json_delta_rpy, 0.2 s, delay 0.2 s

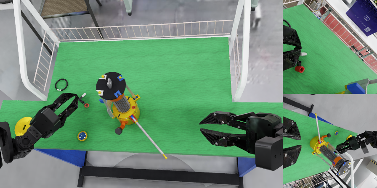R 355 -227 210, 22 84 -50, 86 8 51, 14. L 479 203 62, 81 -26 -52, -54 -67 -51, 7. Camera 160 -200 874, 38 19 -91, 10 -98 -16

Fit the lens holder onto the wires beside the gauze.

{"left": {"position": {"x": -0.1, "y": -0.5, "z": 1.0}, "rotation": {"roll": 0.0, "pitch": -0.2, "yaw": 0.0}, "grip": 0.00}}
